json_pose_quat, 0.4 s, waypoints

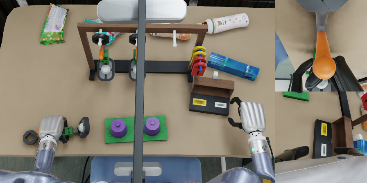R 322 -326 131, 40 54 -74, 90 -9 42, 48, tips -13 87 136, -25 122 153, -27 73 96, -43 81 86, -57 79 69. L 269 272 21, 9 -55 -83, 99 16 0, 30, tips 20 86 123, 44 109 143, 37 72 86, 53 78 76, 67 77 62. Camera -72 0 1278, 38 0 -93, 1 -100 0
{"right": {"position": [0.322, -0.326, 0.131], "rotation": [0.045, -0.645, -0.674, -0.357], "gripper": 0.048, "thumb": [-0.013, 0.087, 0.136], "index": [-0.025, 0.122, 0.153], "middle": [-0.027, 0.073, 0.096], "ring": [-0.043, 0.081, 0.086], "little": [-0.057, 0.079, 0.069]}, "left": {"position": [0.269, 0.272, 0.021], "rotation": [0.222, 0.618, 0.730, -0.190], "gripper": 0.030, "thumb": [0.020, 0.086, 0.123], "index": [0.044, 0.109, 0.143], "middle": [0.037, 0.072, 0.086], "ring": [0.053, 0.078, 0.076], "little": [0.067, 0.077, 0.062]}}

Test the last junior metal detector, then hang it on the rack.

{"right": {"gripper": 0.054, "thumb": [-0.012, 0.088, 0.135]}, "left": {"position": [0.273, 0.261, 0.068], "rotation": [0.211, 0.662, 0.701, -0.159], "gripper": 0.012}}
